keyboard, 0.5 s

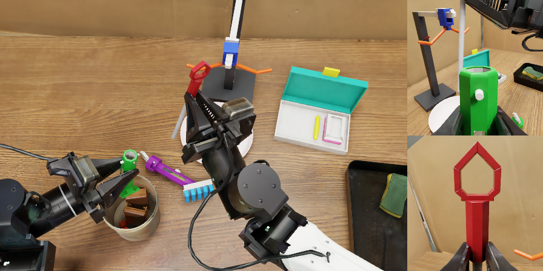R -9 505 324, -42 -22 88, 85 24 47, 16. L -120 592 241, 83 4 56, 56 3 -83, 24. Camera 867, 1 89 46, 100 -1 0

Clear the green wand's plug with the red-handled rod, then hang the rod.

R> d35 f117 w50 k1 e19 l7 x16 L> x24
